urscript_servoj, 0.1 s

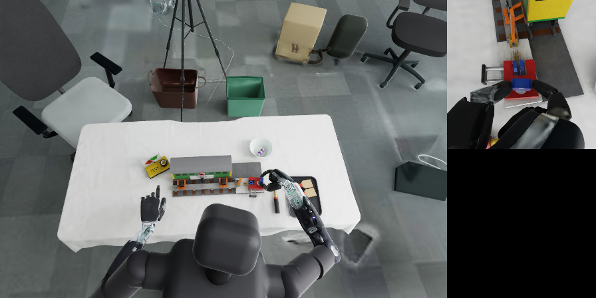R joints -39 -52 30 -86 -2 20 30, 414 -176 90, 5 67 -74, 100 -5 3, 25, tips 17 17 127, 21 73 147, 6 39 86, -11 34 83, -29 33 81. L joints 15 28 -16 -129 -79 33 -3, 296 264 161, 83 13 -55, 52 20 83, 55, tips -35 -3 127, -37 80 145, -11 34 85, 6 36 82, 22 39 80. Camera -10 -12 1197, 46 2 -89, 7 -100 2
servoj([-0.6758, -0.9002, 0.5300, -1.5031, -0.0416, 0.3549, 0.5243]) # right
rq_move(191) # right
set_thumb([0.017, 0.017, 0.127]) # right
set_index([0.021, 0.073, 0.147]) # right
set_middle([0.006, 0.039, 0.086]) # right
set_ring([-0.011, 0.034, 0.083]) # right
set_little([-0.029, 0.033, 0.081]) # right
servoj([0.2647, 0.4953, -0.2768, -2.2599, -1.3830, 0.5730, -0.0450]) # left
rq_move(111) # left
set_thumb([-0.035, -0.003, 0.127]) # left
set_index([-0.037, 0.080, 0.145]) # left
set_middle([-0.011, 0.034, 0.085]) # left
set_ring([0.006, 0.036, 0.082]) # left
set_little([0.022, 0.039, 0.080]) # left

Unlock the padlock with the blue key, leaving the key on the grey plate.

servoj([-0.7163, -0.9135, 0.5374, -1.4675, -0.0457, 0.2805, 0.5844]) # right
rq_move(255) # right
rq_move(98) # left
set_thumb([-0.036, -0.002, 0.127]) # left
set_index([-0.036, 0.080, 0.145]) # left
